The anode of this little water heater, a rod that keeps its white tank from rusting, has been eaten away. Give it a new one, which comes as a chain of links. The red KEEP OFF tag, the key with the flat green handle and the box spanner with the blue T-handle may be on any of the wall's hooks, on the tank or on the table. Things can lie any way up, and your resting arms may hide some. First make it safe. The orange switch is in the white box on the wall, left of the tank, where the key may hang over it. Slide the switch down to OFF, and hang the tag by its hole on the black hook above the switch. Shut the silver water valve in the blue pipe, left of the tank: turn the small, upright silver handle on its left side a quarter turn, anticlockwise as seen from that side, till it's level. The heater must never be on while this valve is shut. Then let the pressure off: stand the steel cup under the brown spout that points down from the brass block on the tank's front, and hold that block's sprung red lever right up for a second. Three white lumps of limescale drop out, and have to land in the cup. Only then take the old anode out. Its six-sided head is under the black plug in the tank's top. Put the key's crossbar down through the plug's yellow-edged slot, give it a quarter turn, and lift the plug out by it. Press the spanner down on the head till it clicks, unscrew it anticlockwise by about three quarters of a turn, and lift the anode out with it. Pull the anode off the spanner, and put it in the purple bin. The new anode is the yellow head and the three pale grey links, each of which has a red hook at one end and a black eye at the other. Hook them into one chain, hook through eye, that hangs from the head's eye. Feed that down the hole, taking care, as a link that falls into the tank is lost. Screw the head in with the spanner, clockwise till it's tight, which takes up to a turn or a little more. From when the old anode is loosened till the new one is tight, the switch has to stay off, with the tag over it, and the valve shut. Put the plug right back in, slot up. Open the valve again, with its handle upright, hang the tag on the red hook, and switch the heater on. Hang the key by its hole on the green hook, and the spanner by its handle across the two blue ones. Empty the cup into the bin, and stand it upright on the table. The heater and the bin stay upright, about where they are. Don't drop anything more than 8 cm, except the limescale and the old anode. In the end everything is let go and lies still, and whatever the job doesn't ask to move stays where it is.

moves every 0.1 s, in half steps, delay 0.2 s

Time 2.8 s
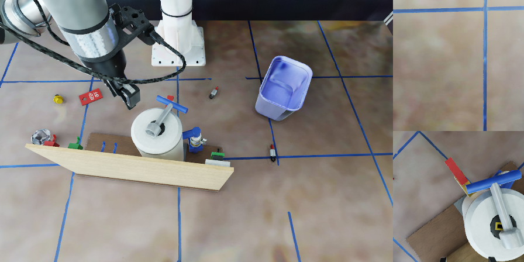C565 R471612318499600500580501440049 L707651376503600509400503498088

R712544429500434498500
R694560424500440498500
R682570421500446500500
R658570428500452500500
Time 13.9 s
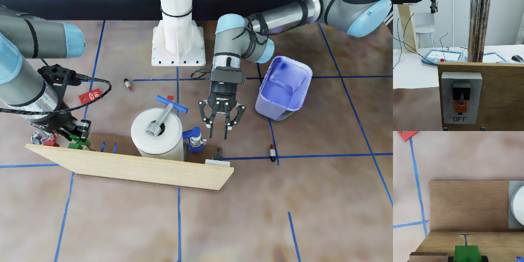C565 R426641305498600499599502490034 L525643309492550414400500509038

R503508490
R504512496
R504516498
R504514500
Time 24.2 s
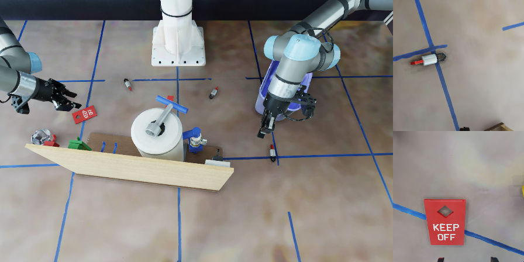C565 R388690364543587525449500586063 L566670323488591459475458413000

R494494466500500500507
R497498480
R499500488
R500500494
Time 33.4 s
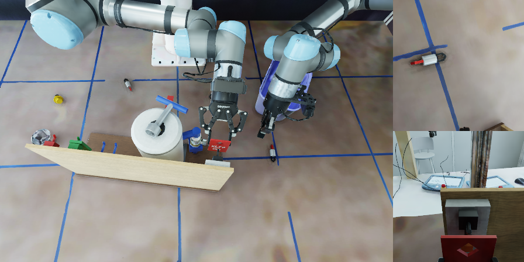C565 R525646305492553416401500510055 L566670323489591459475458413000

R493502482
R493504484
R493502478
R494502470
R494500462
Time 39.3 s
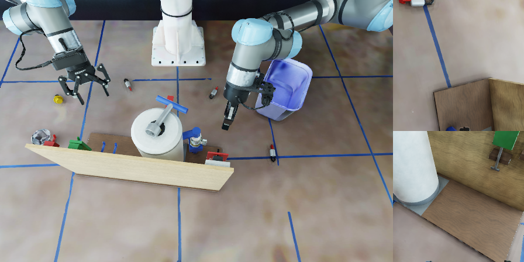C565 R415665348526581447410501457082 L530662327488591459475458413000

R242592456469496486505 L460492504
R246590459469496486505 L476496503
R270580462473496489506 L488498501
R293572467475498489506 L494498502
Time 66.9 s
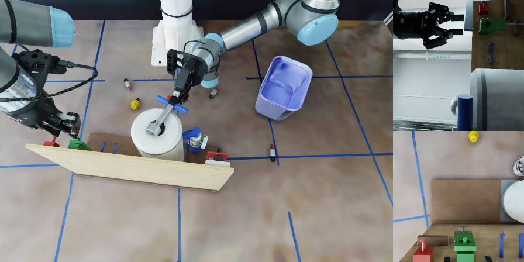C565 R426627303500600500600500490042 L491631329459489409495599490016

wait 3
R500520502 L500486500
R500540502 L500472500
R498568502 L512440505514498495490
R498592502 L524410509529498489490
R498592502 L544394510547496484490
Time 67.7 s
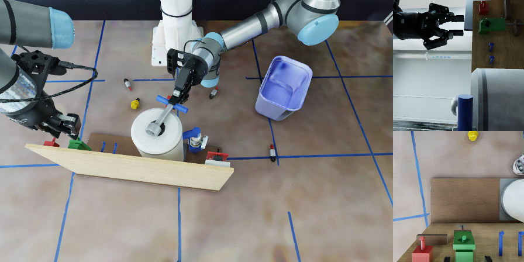C565 R427629302500600500600500490042 L491630329459490409496599491016

R498572502 L548408511547496484490
R498564504 L563406511559494481490
R498544504 L558428511549494485490
R498536504 L586434505567494479490
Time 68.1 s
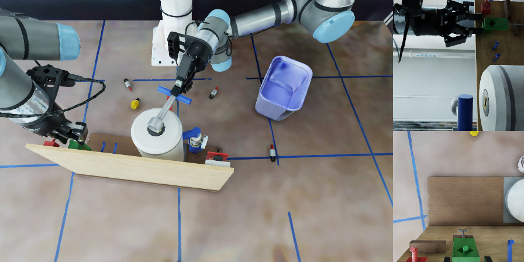C565 R427638302500600500600500490042 L494619330460508409502600508016

R498532504 L612442502581492474490
R498524502 L642448495600490467490
R498518502 L669454493614488464490
R498512502 L687458494622486460490
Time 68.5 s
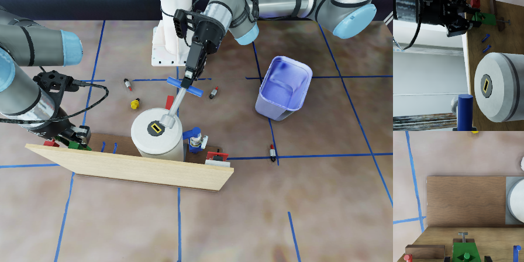C565 R427642302500600500600500490042 L503611330464537415512593535016

R498508504 L698458496628484459490
R498508504 L696454500628484461490
R500506504 L690450502626484463490
R500504504500500500460 L666448503614486468490
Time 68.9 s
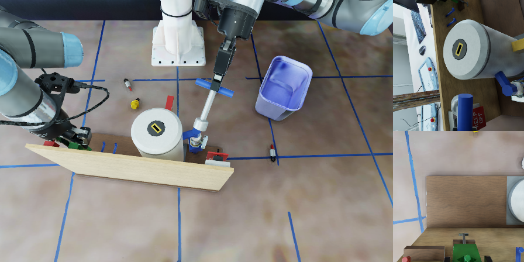C565 R426643302500600500600500490042 L525608327479579443524561575016

R500504502500500500460 L642450501600486473490
R500504502500500500460 L604454499575490482490
L574464500557492489490
R500502502500500500466 L546474498534494494490
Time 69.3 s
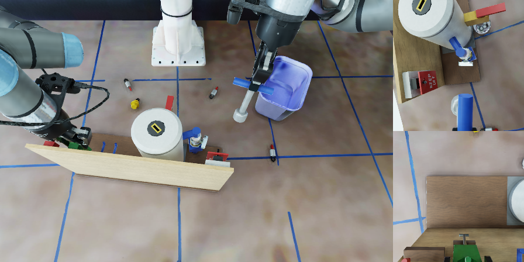C565 R426643302500600500599500490034 L545604327495599484525517595016

R500502502500500500466 L526482497520496497490
R500502502500500500466 L512488499510498499490
L504492498
L500494498
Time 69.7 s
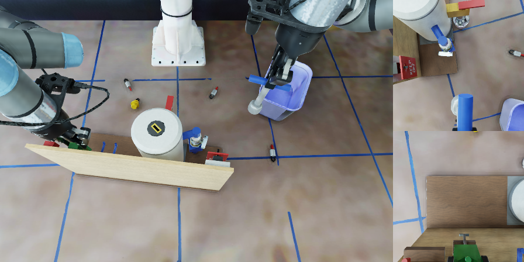C565 R426643302500600500599500490034 L551602327498600499523502597016

L500494498
L498494498
L498496498
L498496498
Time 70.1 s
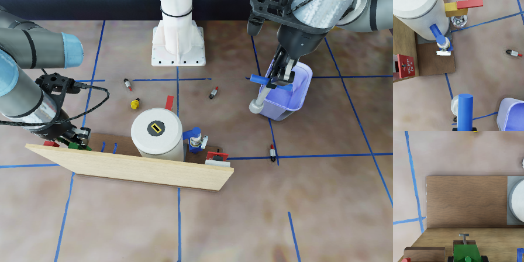C565 R426643302500600500599500490034 L551601327498600500523501597016

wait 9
R500496504
R500490504
R500484504
R500478502
R500480500
R502482500
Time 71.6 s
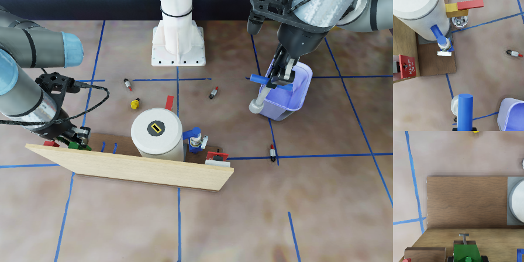C565 R426643303500600500599500490034 L551601327498600499523501597016

R504488506
R503492512
R505492528
R506496542
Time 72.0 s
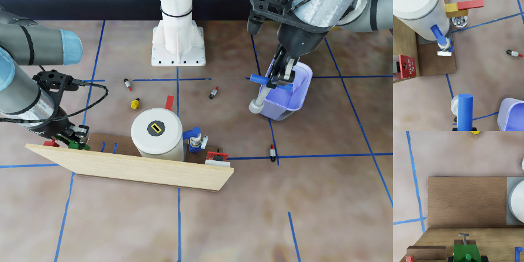C565 R426641303500600500599500490034 L551601327498600499523501597016

R505498556
R507500566
R517464561500508500490
R527428552500514500490
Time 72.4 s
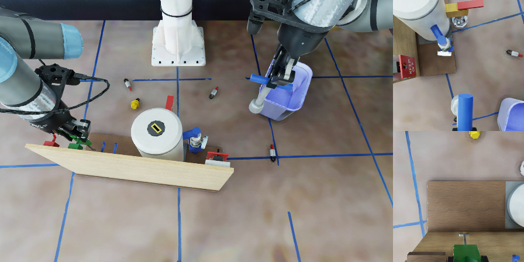C565 R427640308500600500599500490034 L551601327498600499523501597016

R540380536500524500490
R553340523498532500490
R565316511498538500490
R572306506498542500490
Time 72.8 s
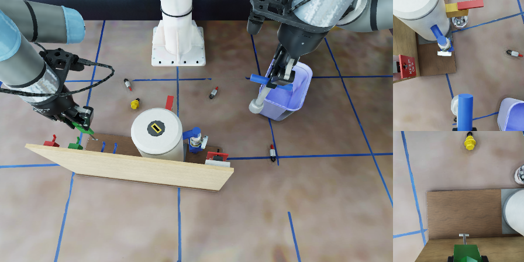C565 R430631313500600500599500483034 L551601327498600499523501597016

R600336499498546500490
R627370493498550500490
R659416486498554500490
R685452484500558500490
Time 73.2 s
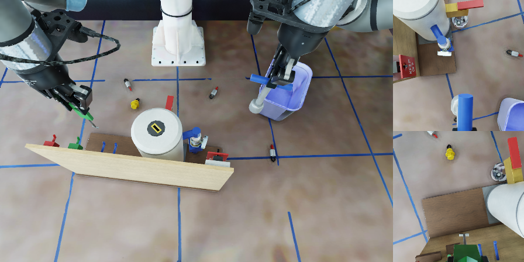C565 R441610314500600499594500466034 L551601327498600499523501597016

R701476489500558500490
R707488493500558500490
R676494497500548500490
R644496500500538500490
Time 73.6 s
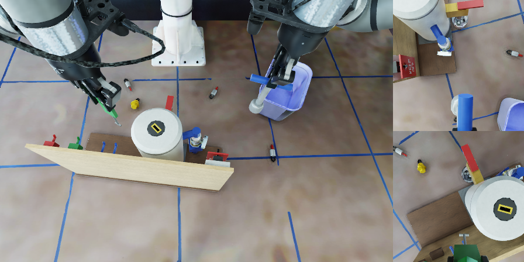C565 R462604311499600499583500444034 L551601327498600499523501597016

R596498503500524500490
R560498503500514500490
R532500504500508500490
R518500503
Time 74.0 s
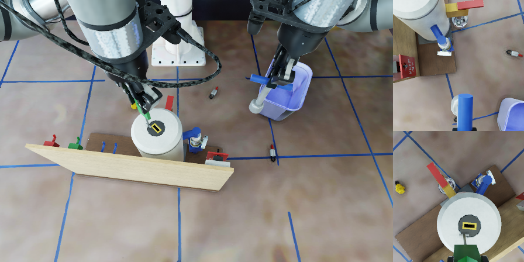C565 R478604311499600499574500432034 L551601327498600499523501597016

R510500503
R506500502
R504500502
hold
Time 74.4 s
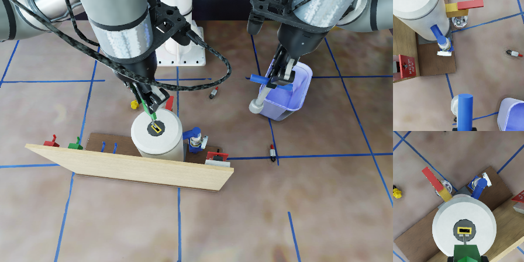C565 R480604311499600499572500431034 L551601327498600499523501597016

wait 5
R500506500500502500490
R502512500500506500490
R502518500498508502490
R500522500498508502490
R498520500500506502490
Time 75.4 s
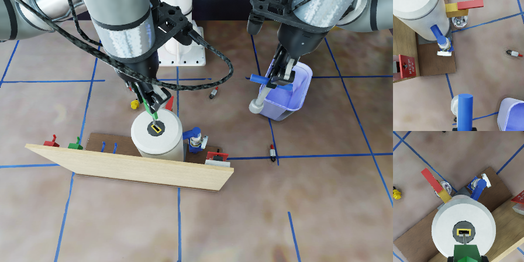C565 R481604312499600499572500430034 L551601327498600499523501597016

R496516498
R496510498
R496508498
R496516500
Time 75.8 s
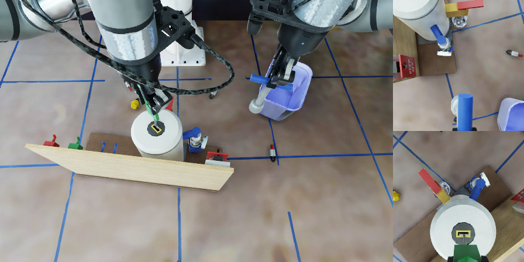C565 R481606312499600498570500429034 L551601327498600499523501597016

R496526500
R496536500
R496542500
R496534500
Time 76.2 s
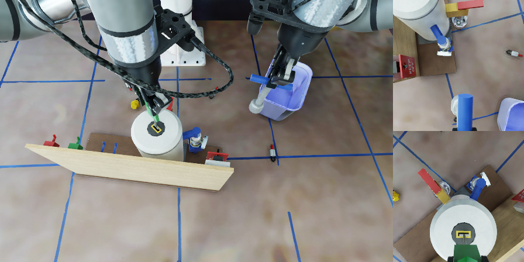C565 R481607312499600499570500429034 L551601327498600499523501597016

R498524500
R498514498500518500490
R498508498500534500490
R498506498500574500490
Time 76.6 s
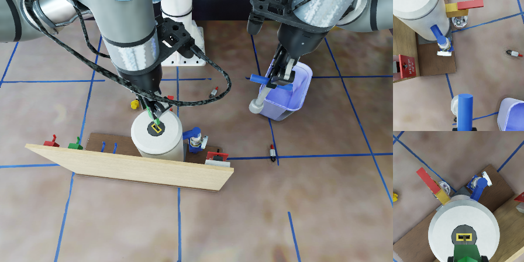C565 R481611312499600499570500428034 L551601327498600499523501597016

R496504500500608500490
R498504500500636500490
R498502500500654500490
R498502500500664500490
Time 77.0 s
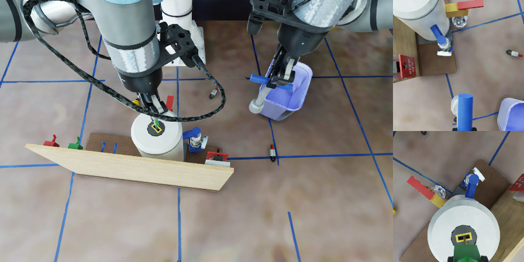C565 R481612312498600499543500410034 L551601327498600499523501597016

R498500500500670500490
R498498500500660500490
R498498498500648500490
R498496498500618500490
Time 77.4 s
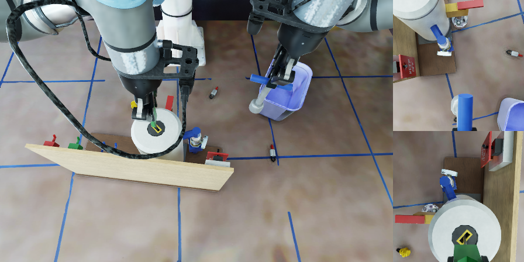C565 R481612312498600500476500403034 L551601327498600499523501597016

R498496496500590500490
R498496498500558500490
R498496498500534500490
R498496498500518500490
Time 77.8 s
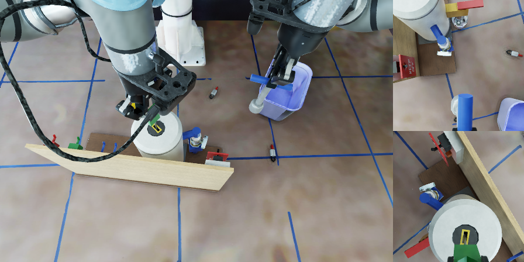C565 R481612312498600501434500425034 L551601327498600499523501597016

R498496498500510500490
R498496496
R498496496
R498496496
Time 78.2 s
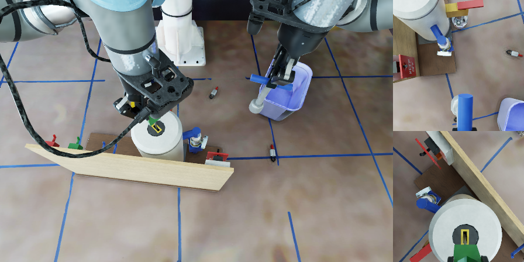C565 R481612312498600502429500430034 L551601327498600499523501597016

R498496498
R498496498
R498496498
R500496498
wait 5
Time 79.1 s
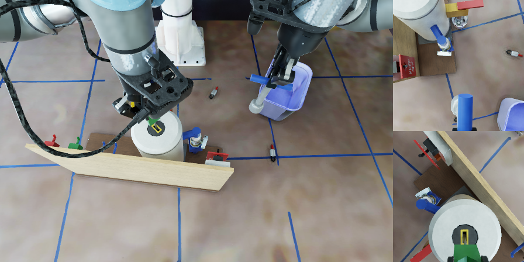C565 R481612311498600502428500431034 L551601327498600499523501597016

R498484500
R498470500
R498440500
R500412500
R469408510500480500490
R439412521500462500490
R386442536500432500490
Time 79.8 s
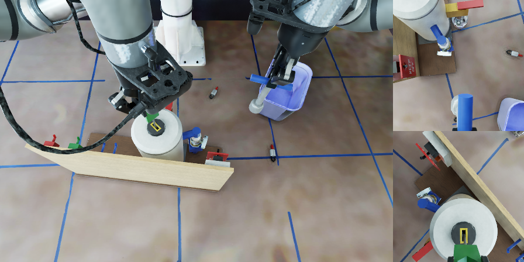C565 R480604311498600502428500430034 L551601327498600499523501597016

R345468550500408500490
R323508555500398500490
R315536558500396500490
R335580551500414500490
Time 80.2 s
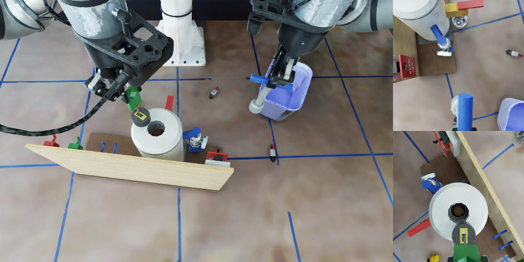C565 R467597316498600501452500413034 L551601327498600499523501597016

R357616545500434500490
R388656536500456500490
R412686529500474500490
R429708526500486500490
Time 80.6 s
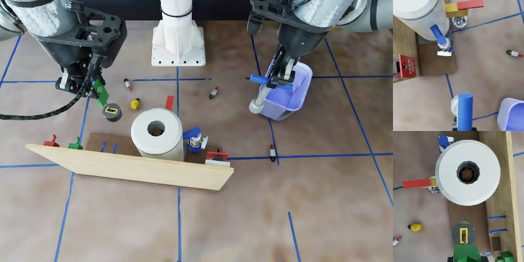C565 R447607321498600500484500401034 L551601327498600499523501597016

R439718525500492500490
R443724523
R443728523
R445724521
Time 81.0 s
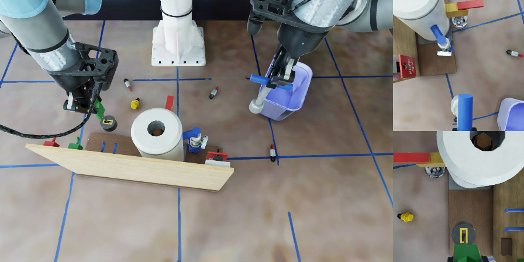C565 R439632324498600500490500401034 L551601327498600499523501597016

R447720519
R459686516
R471656513
R481620511
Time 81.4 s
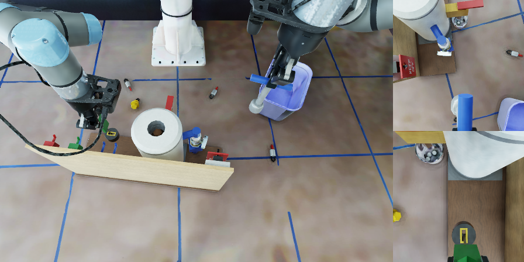C565 R433658325498600500490500400034 L551601327498600499523501597016

R490594507
R494568506
R496550506
R498534504
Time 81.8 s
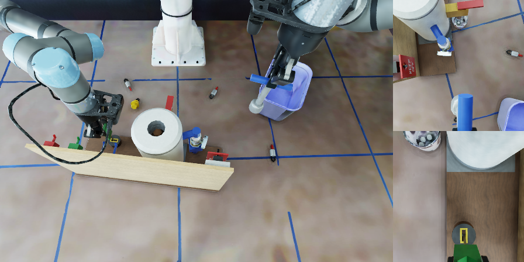C565 R431671326498600500490500400034 L551601327498600499523501597016

R498522504
R498514504500484500490
R498510504500468500490
R498506504500428500490
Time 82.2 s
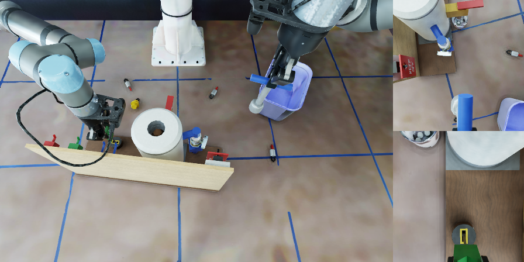C565 R431675326498600500490500400034 L551601327498600499523501597016

R498506504500394502490
R498504504500364502490
R500504504500344502490
R500502506500334500490
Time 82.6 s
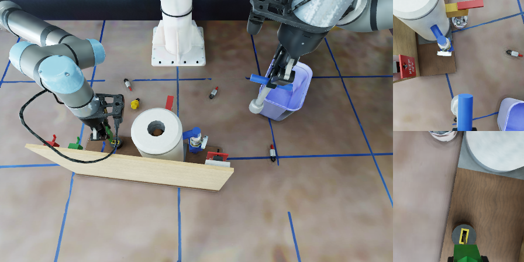C565 R431675326498600499522500402034 L551601327498600499523501597016

R500502506502330500490
R500502506502340500490
R500502506500352500490
R500502504500382500490
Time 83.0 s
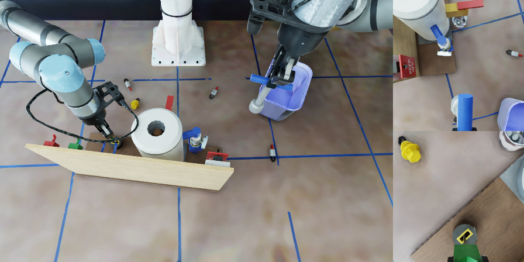C565 R431675326499600498579500439034 L551601327498600499523501597016

R500502504500408500490
R500502504500440500490
R500502504500464500490
R500502504500482500490
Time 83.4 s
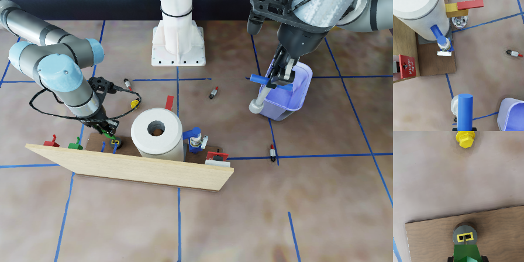C565 R431675326500600498598500482034 L551601327498600499523501597016

R500502504500492500490
R500502504
R500502504
R500502504
